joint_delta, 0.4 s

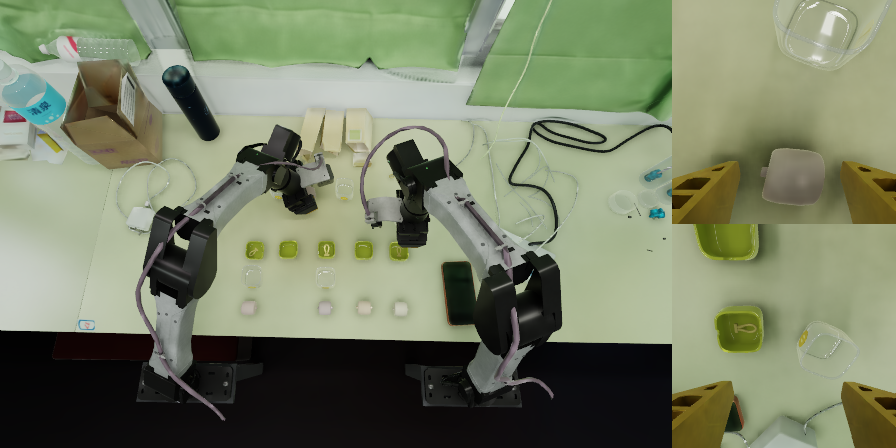R joints 21 112 89 -67 1 -69, 347 -176 96, 1 -1 -100, 100 0 1, 68. L joints -23 135 104 -41 19 45, 455 59 22, 14 -40 -91, -95 -32 0, 63. Camera 70 -26 903, 32 1 -95, 1 -100 -1

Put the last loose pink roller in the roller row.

R500500500500500500499 L500500500500500500461
